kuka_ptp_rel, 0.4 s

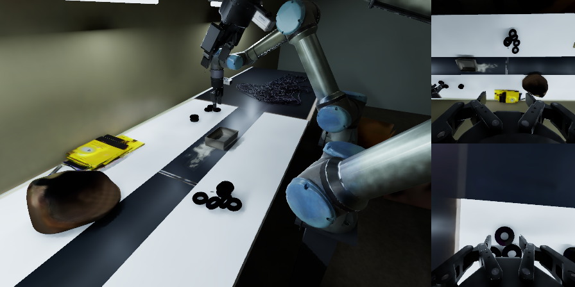R joints 74 -54 86 -123 -90 -20, 690 -324 42, 0 0 -100, -8 100 0, 64. L joints 72 -127 113 -103 -83 -16, 367 313 420, 47 -2 -88, 1 100 -2, 87. Camera 67 858 536, 41 -76 -50, -88 -47 0

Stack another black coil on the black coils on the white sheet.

R: PTP_REL {A1 -0.08, A2 1.56, A3 0.77, A4 -2.35, A5 0.00, A6 -0.08}
